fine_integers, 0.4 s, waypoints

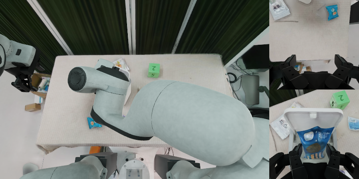R 425 135 216, 39 -16 -91, -37 -93 1, 54. L 367 423 349, 0 0 -100, -100 0 0, 85. Camera 123 11 882, 38 2 -93, 5 -100 -1
42516,13460,21600,29300,-5647,6457,5356,36716,42328,34936,-22216,22158,0,8494

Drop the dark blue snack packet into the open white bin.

42495,13496,22117,29300,-5647,6457,7219,36726,42331,34925,-22201,22170,0,8493
